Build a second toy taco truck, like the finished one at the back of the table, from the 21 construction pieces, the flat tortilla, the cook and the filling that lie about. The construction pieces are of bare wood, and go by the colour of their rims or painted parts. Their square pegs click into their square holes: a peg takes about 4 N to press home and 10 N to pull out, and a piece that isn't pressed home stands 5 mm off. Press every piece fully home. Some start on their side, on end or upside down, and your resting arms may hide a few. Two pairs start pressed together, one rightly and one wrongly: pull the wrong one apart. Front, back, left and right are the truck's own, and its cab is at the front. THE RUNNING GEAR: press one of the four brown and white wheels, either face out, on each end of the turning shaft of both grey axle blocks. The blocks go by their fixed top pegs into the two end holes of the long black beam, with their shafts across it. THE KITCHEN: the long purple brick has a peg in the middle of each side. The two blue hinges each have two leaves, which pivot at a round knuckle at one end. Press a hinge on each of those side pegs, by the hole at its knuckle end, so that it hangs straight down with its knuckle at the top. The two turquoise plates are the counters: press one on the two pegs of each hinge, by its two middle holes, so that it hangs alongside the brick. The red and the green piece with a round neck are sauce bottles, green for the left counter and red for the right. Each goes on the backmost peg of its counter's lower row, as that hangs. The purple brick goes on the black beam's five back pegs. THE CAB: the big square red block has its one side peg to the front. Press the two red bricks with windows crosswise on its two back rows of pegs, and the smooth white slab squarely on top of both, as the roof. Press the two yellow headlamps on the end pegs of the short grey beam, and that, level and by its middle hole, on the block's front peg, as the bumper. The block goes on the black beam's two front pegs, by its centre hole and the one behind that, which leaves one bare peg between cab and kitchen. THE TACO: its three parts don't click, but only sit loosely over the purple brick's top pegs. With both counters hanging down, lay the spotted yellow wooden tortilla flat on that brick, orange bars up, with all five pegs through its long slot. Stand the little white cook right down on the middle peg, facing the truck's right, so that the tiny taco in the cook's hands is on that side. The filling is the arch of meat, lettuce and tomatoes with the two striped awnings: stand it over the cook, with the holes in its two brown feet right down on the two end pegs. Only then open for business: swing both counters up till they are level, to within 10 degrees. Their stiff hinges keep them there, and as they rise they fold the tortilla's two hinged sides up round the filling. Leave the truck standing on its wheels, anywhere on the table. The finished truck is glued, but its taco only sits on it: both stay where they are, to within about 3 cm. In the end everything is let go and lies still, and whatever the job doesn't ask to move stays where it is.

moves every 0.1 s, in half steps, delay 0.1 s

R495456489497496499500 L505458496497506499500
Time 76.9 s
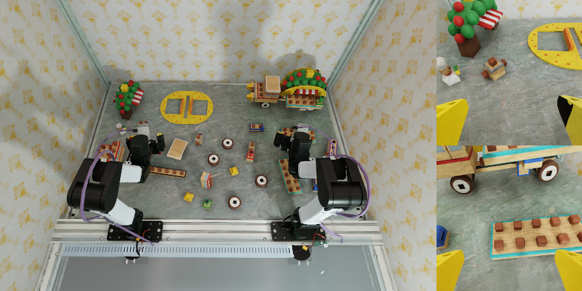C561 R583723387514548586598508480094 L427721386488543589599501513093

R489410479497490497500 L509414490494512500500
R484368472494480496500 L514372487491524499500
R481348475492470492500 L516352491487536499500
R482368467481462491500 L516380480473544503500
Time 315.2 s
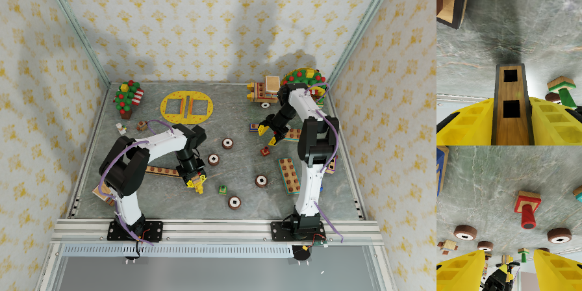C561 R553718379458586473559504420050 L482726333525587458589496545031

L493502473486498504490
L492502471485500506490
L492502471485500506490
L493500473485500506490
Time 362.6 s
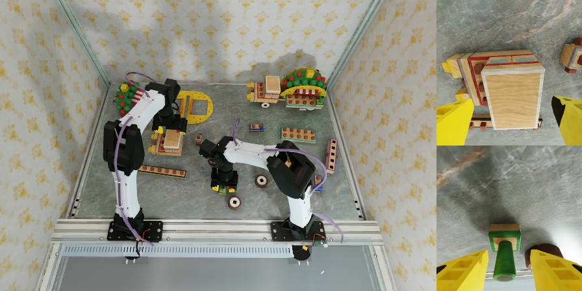C561 R508732329498596473599498486043 L454715386503600498600497493082

hold
hold
R500500500500500500460
R500500500500500500460
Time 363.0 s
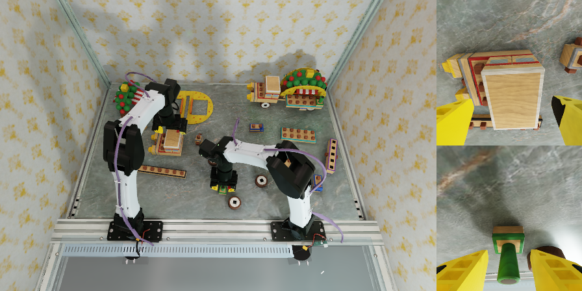C561 R507733330497596473599499486032 L454715386503600498600497494082

R502500499500500500480
R502500499500500500486
R502500499500500500486
R502500499500500500486
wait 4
R502484499
R502468499
R502458499 L520480496508508492500
R502446499 L542458491514516487500
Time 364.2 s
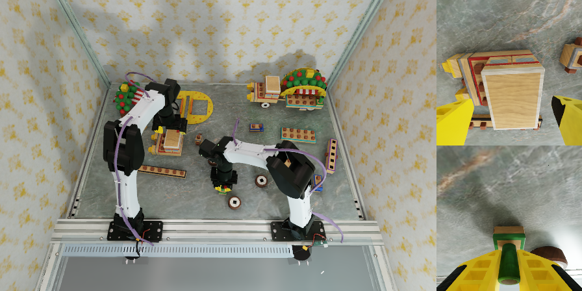C561 R507732330497596473599499486015 L454716386503600498600497494082

R500440500 L548444491519520483500
R522430510501498502490 L570432490526526478500
R547420519501494502490 L580434490528530475500
R560416524503492501490 L580448488526530478500
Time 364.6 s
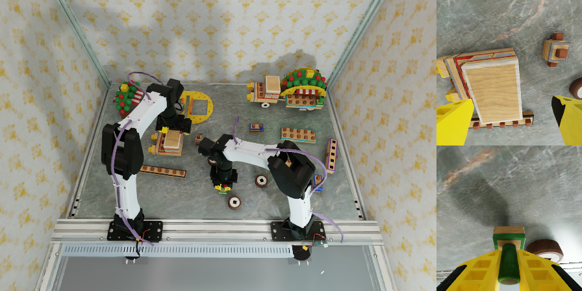C561 R508729330498596473599498487015 L461711384509600503599492487082

R575422533503490501490 L584458488525530476500
R582434535503488501490 L587464491525530476500
R586444533502486499490 L586462492527530476500
R592450533502484499490 L591460494528530473500
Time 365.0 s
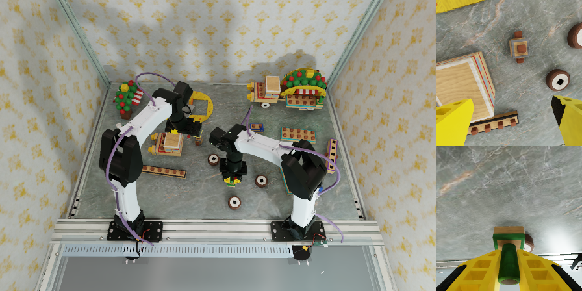C561 R517722335497596473599500488015 L472709380518598508595484474082

R595454529502482499490 L591460494530532472500
R595458525499482498490 L590460497530530472500
R599462523499482498490 L592462496529532470500
R601464523498482496490 L594462497529532470500
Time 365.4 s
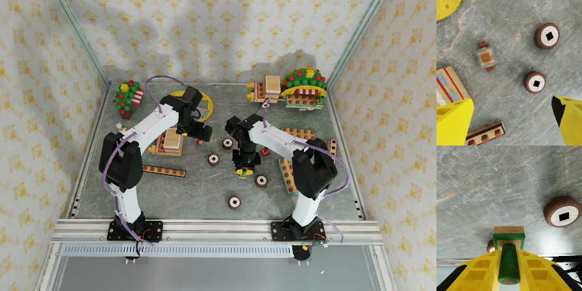C561 R529718342497597474600501491015 L484708377529595512589478460082

R597466520498482496490 L592462498529532470500
R599466519498480496490 L594462495528532469500
R597466520499480498490 L595460494529532466500
R594466521500480500490 L594460495529532466500
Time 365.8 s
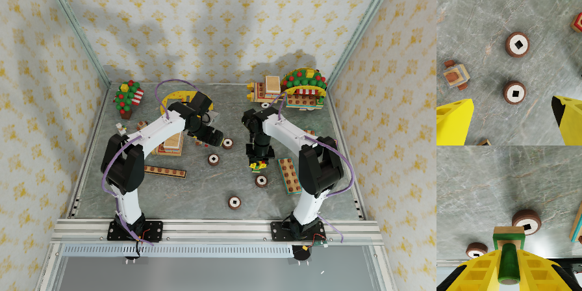C561 R542717348499596473600500495015 L496709374540591514581472448082

R594466523502480499490 L596460496529532466500
R593466526502480499490 L600460495531534465500
R588464528502480499490 L596464496529532466500
R589468530502480499490 L597472494526534465500
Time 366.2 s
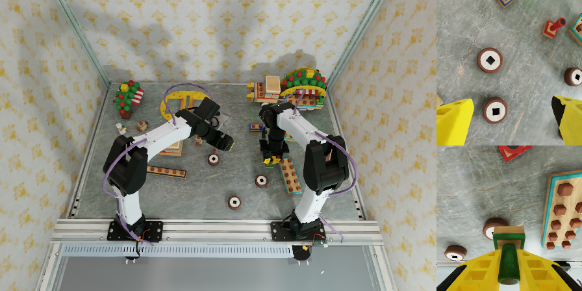C561 R556716353500596473600500500015 L508709371552584514570468436082

R590476529499480498490 L598478495526534465500
R589484525497480497490 L595488494524534468500
R571490518495482498490 L599506493521532472500
R550494511495484498490 L602516489520530474500
